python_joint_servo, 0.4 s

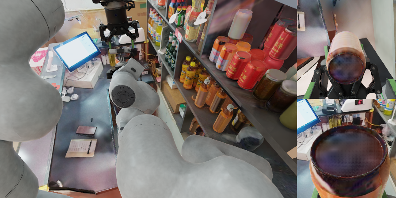R joints -37 -51 71 -156 6 187 48, 507 -40 671, 91 -10 -39, -10 -99 1, 65. L joints -24 8 -7 -78 -2 86 -24, 501 -47 783, -2 -4 -100, -12 -99 4, 87. Camera -129 6 1144, 65 -18 -74, -26 -97 0
right.servo_j([-0.650, -0.895, 1.232, -2.729, 0.105, 3.262, 0.835])
right.gripper.move(0.065)
left.servo_j([-0.424, 0.146, -0.129, -1.365, -0.036, 1.502, -0.421])
left.gripper.move(0.087)

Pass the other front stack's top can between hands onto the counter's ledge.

right.servo_j([-0.640, -0.898, 1.214, -2.726, 0.109, 3.268, 0.822])
right.gripper.move(0.045)
left.servo_j([-0.432, 0.145, -0.127, -1.367, 0.008, 1.499, -0.455])
